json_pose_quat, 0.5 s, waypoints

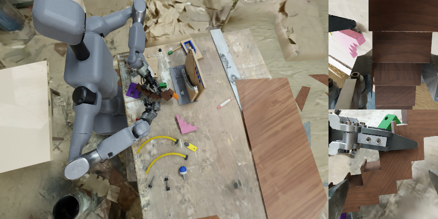R 344 -149 98, 26 80 -55, 69 -55 -47, 83. L 392 -118 80, 50 -60 -63, 25 79 -55, 41. Camera 379 -507 1088, 3 26 -96, 100 -8 1
{"right": {"position": [0.344, -0.149, 0.098], "rotation": [0.380, -0.832, -0.284, -0.288], "gripper": 0.083}, "left": {"position": [0.392, -0.118, 0.080], "rotation": [0.288, 0.036, 0.902, -0.319], "gripper": 0.041}}

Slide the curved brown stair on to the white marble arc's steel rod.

{"right": {"position": [0.350, -0.117, 0.074], "rotation": [0.380, -0.833, -0.287, -0.281]}, "left": {"position": [0.392, -0.117, 0.080], "gripper": 0.000}}
